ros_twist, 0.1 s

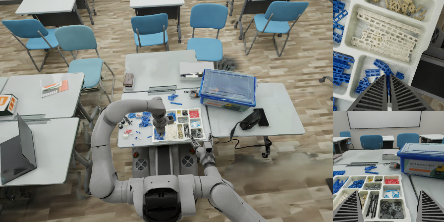R 362 -249 158, 93 2 -37, 2 -100 -3, 119. L 441 9 33, 0 0 -100, -95 -30 0, 5. Camera -129 -33 1271, 53 -1 -85, -5 -100 -3

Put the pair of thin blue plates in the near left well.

right_twist: {linear: {x: 0.000, y: 0.000, z: 0.000}, angular: {x: 0.00, y: 0.00, z: 0.00}}
right_gripper: {position: 0.119}
left_twist: {linear: {x: 0.000, y: 0.000, z: 0.000}, angular: {x: 0.00, y: 0.00, z: 0.00}}
left_gripper: {position: 0.016}
